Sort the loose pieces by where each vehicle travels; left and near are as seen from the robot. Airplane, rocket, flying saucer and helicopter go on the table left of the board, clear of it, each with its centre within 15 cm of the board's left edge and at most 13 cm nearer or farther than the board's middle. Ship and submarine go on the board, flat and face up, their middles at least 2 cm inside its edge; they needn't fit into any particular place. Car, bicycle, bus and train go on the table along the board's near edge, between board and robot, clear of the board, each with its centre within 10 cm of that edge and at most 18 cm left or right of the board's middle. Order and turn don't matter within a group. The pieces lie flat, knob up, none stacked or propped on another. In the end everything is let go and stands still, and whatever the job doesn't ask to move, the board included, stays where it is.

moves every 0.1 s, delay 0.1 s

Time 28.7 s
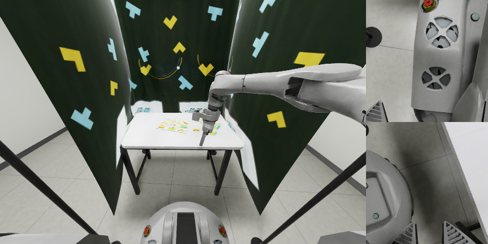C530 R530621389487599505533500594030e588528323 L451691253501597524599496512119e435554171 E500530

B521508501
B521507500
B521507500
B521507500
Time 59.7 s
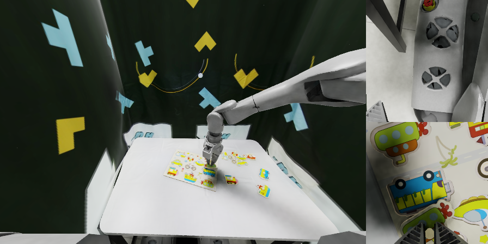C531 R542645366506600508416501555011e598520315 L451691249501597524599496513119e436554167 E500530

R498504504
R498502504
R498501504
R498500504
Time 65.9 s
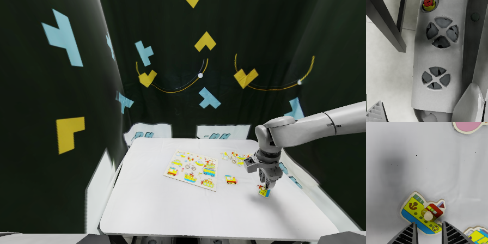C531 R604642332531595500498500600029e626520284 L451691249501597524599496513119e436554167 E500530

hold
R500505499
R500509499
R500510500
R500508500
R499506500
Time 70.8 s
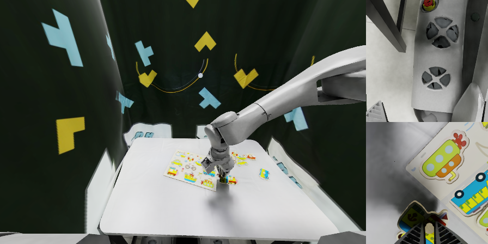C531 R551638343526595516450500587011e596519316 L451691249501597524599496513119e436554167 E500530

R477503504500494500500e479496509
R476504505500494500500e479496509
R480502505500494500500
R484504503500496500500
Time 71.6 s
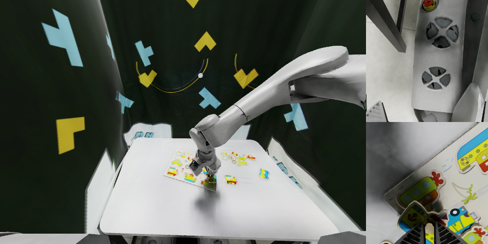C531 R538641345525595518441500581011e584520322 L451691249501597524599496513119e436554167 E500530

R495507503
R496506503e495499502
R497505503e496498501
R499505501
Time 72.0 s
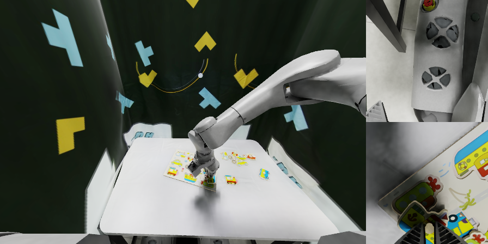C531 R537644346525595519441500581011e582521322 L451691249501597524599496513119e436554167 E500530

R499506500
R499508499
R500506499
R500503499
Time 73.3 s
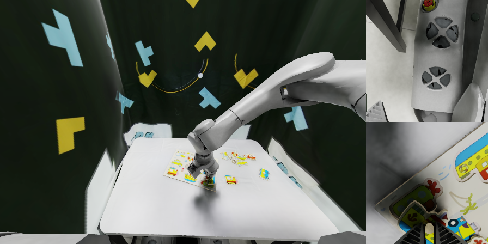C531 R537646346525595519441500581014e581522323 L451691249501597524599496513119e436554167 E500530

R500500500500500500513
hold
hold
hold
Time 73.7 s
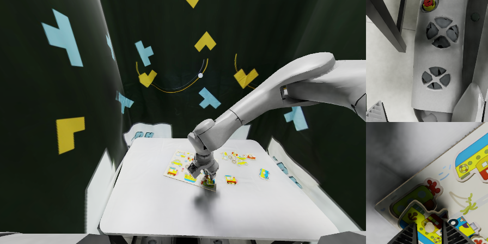C531 R537646346525595519441500581029e582522322 L451691249501597524599496513119e436554167 E500530

hold
R503489500499500501500
R507478500498501502500
R516476500497502505500
R523481499496503507500
R530487500495504509500
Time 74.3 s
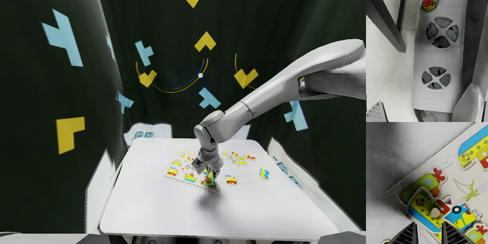C531 R541640345521597515442500581029e590516318 L451691249501597524599496513119e436554167 E500530

R533491502494504510500
R535492501494504510500
R522493504497503507500
R519496504498503506500
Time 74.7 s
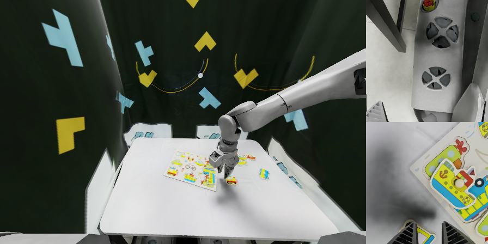C531 R554638344510599506445500584029e610512305 L451691249501597524599496513119e436554167 E500530

R522500502497502506500
R521500502497503506500
R517499503497502505500
R511499503498501503500
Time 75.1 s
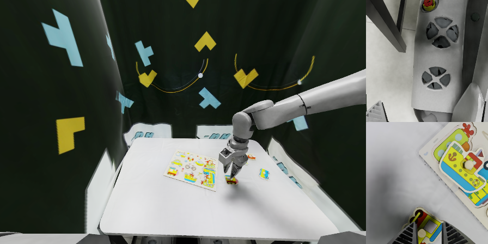C531 R562639344502600501448500585029e618514297 L451691249501597524599496513119e436554167 E500530

R508500503e507507491
R508502502e506507492
R507503500
R505502501500501501500
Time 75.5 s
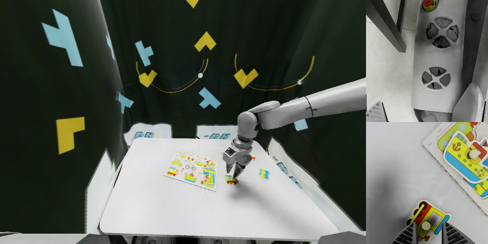C531 R565639344501600500448500586029e621516293 L451691249501597524599496513119e436554167 E500530

R504503500
R503504501
R503505501
R503505501
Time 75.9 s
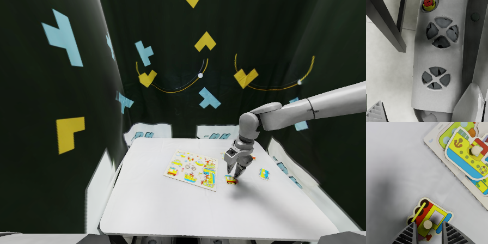C531 R566641344500600500449500586029e622517292 L451691249501597524599496513119e436554167 E500530

R503505501
R502503501
hold
hold
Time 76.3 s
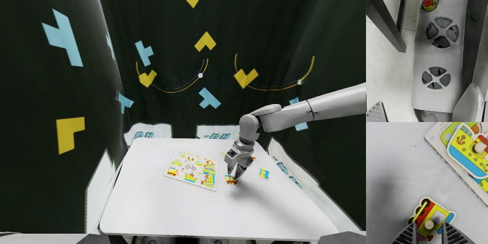C531 R567642344500600500449500586029e622518292 L451691249501597524599496513119e436554167 E500530

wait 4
R500505500
R500509499
R500510499
R501508499
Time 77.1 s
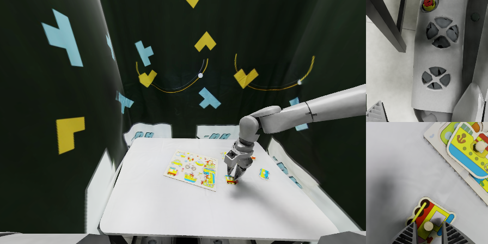C531 R567644344500600500449500586029e622518292 L451691249501597524599496513119e436554167 E500530

R501506500
R500505500
R500505500
R500505501
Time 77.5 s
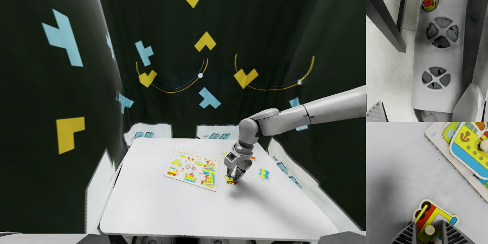C531 R567647344500600500449500586029e621519293 L451691249501597524599496513119e436554167 E500530

R501505501
R500502502
hold
hold
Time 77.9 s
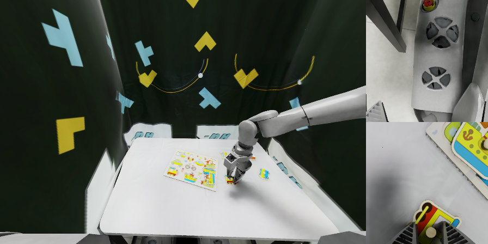C531 R567649344500600500449500586029e621520294 L451691249501597524599496513119e436554167 E500530

hold
R500499502
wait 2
R500499501500500500478
R500500500500500500478
R500500500500500500492
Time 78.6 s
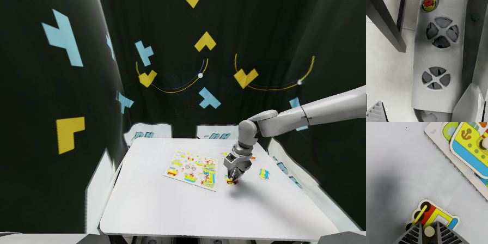C531 R567648344500600500449500586013e621520294 L451691249501597524599496513119e436554167 E500530

hold
hold
hold
R500495499
R500490499
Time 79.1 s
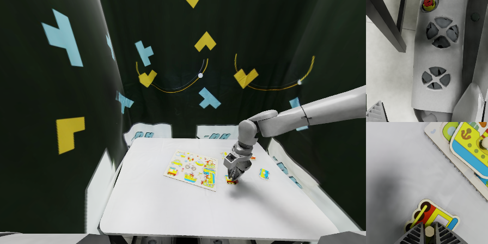C531 R567648344500600500449500586011e621520293 L451691249501597524599496513119e436554167 E500530

R501482500
R501477499
R500485498
R500495497
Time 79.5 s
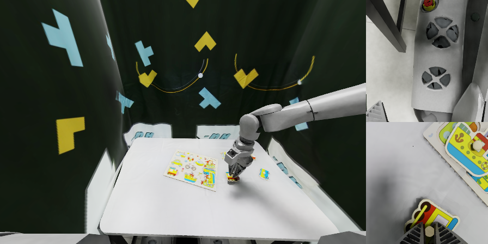C531 R567641345500600501449499586011e622517292 L451691249501597524599496513119e436554167 E500530

R500500496
R500501495
R500501497
R500500498
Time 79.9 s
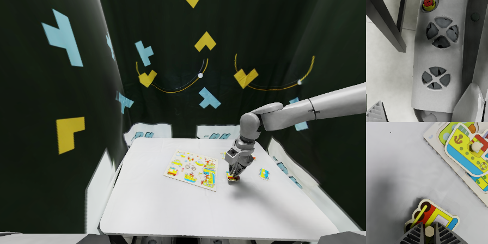C531 R567641345500600501449500586011e622517292 L451691249501597524599496513119e436554167 E500530

hold
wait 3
R485500496500499500490
R471500493500498500490
R464500494
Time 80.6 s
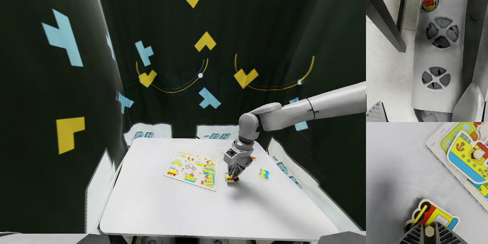C531 R563640343500600500448500586011e621517293 L451691249501597524599496513119e436554167 E500530

R476501496500498500490
R476501496
R468500496501498500490
R464501493
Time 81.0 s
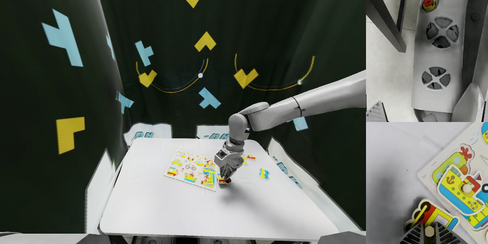C531 R552640340499600499446500584011e616517300 L451691249501597524599496513119e436554167 E500530

R476502495e487508515
R476502495500498499490e486510515
R470502494
R465502490500498499490
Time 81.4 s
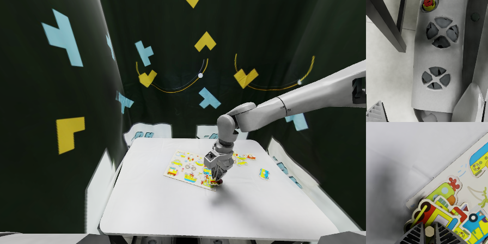C531 R540640338499600500445500583011e609518307 L451691249501597524599496513119e436554167 E500530

R476502495
R476501495501498500490
R468500495501498500490
R463501493
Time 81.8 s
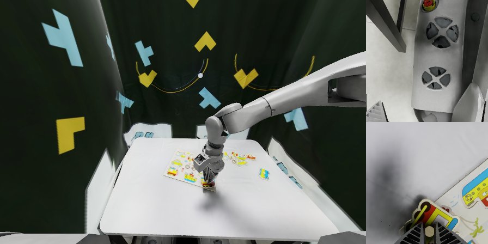C531 R529640335500600500443500582011e601520313 L451691249501597524599496513119e436554167 E500530

R475502496500499500490
R475501497500498500490e481512510
R468500496
R464502493501498500490
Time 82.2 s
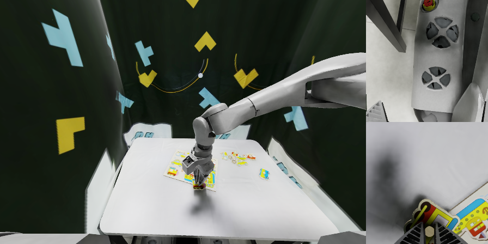C531 R517640332500600499441500581011e592523319 L451691249501597524599496513119e436554167 E500530

R475502494
R477504497
R476506498
R477506497501499500490
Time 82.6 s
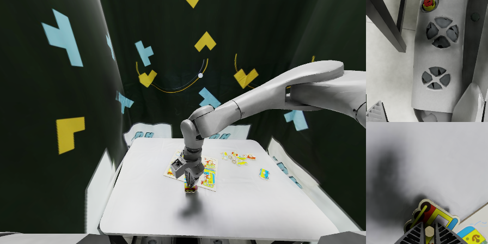C531 R507641329500600499439501580011e583527322 L451691249501597524599496513119e436554167 E500530

R481505498
R487503500
R492505501
R494507502
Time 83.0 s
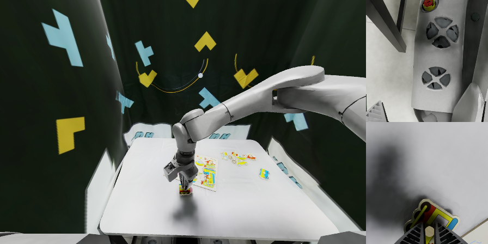C531 R502643328501600500438501579011e576530324 L451691249501597524599496513119e436554167 E500530

R494508502
R495507503
R497505503
R498505504
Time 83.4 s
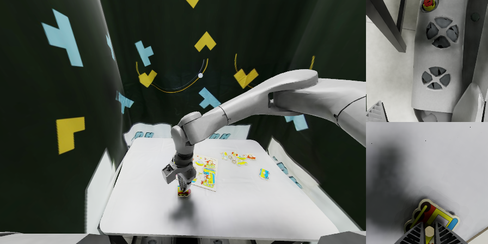C531 R500645327500600499439501579011e575532324 L451691249501597524599496513119e436554167 E500530

R499506505
R499506505
R499506504
R499504504
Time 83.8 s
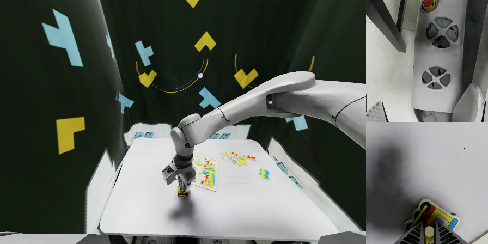C531 R500647327500600499439501579011e575533324 L451691249501597524599496513119e436554167 E500530

R499502504
R498501504
R498501504
R498501504
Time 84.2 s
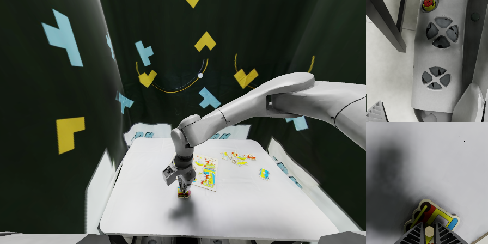C531 R500647327500600499439501579011e575533324 L451691249501597524599496513119e436554167 E500530

R499501503
R500501502
hold
hold
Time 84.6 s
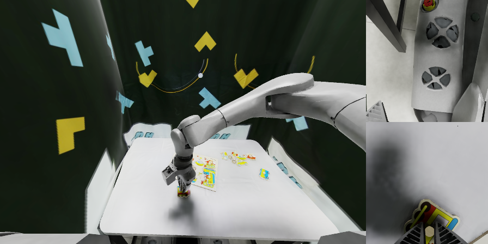C531 R500648328500600500439500579011e574534324 L451691249501597524599496513119e436554167 E500530

hold
R500500501500500500520
R500500501500500500520
R500500500500500500517
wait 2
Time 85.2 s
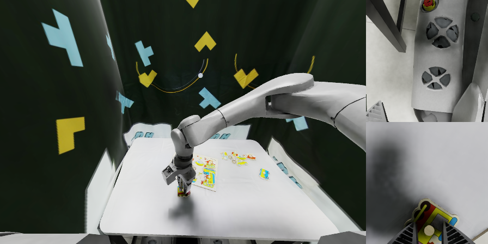C531 R500648328500600500439500579029e575533324 L451691249501597524599496513119e436554167 E500530

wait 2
R502488501
R504477502
R510473507499502501500
R515476511
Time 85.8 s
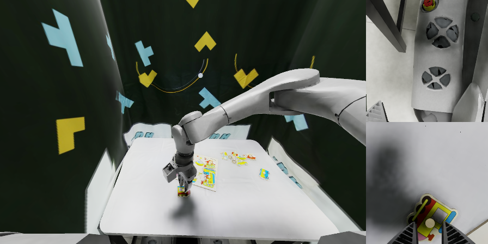C531 R502643329500600500439500579029e577530324 L451691249501597524599496513119e436554167 E500530

R522483515500503501500
R529490518500503500500
R532493520500503500500
R520494514
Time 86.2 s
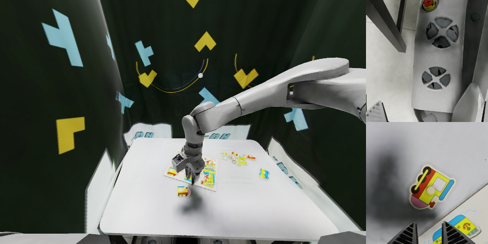C531 R511638335500600500442500581029e585525321 L451691249501597524599496513119e436554167 E500530

R519496514500503500500
R526498517
R531497522500503500500
R520497515e518502490
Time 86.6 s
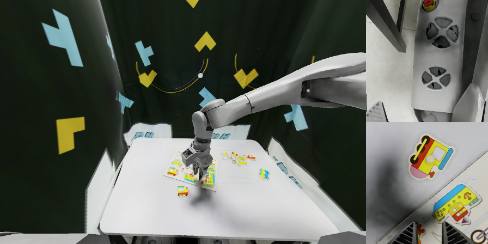C531 R521638341500600500445500583029e593523318 L451691249501597524599496513119e436554167 E500530

R520497515500503501500e518504490
R525499516499503501500
R532499519500504500500
R521497515
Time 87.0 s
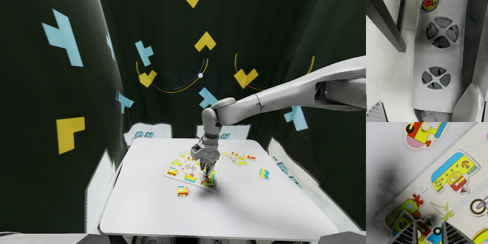C531 R531637348500600500448500585029e600523314 L451691249501597524599496513119e436554167 E500530

R521498515500503501500
R527499518
R532498521500503500500
R521497514
